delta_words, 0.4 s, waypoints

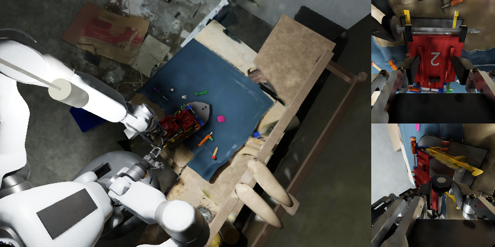R -108 965 26, 49 59 64, -43 80 -41, 34. L -111 959 105, 21 98 -1, -58 13 80, 55. Camera 1087, 0 99 13, 100 0 0

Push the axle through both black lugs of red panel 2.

R left 8 down 1 away 9 tipaway 0 close 34 L left 1 tipaway 0 close 41
